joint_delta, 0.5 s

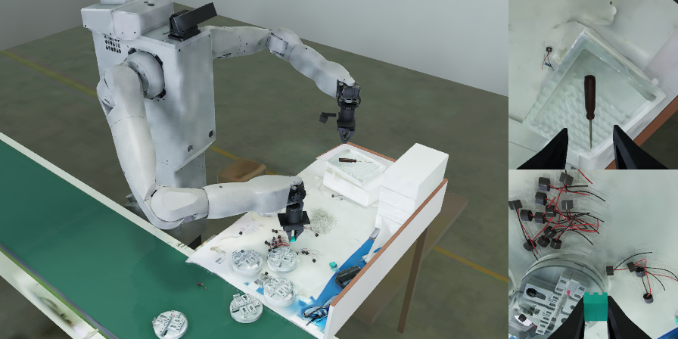R joints -50 -27 76 87 33 -15 82, 539 -12 76, -1 0 -100, 74 67 -1, 17. L joints 28 76 -39 -103 -21 -42 81, 492 464 229, -1 1 -100, -44 90 1, 37. Camera 1230 -1276 1348, -46 68 -56, 83 56 0

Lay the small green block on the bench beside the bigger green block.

R435596488248480670459497 L501501500500500500499501
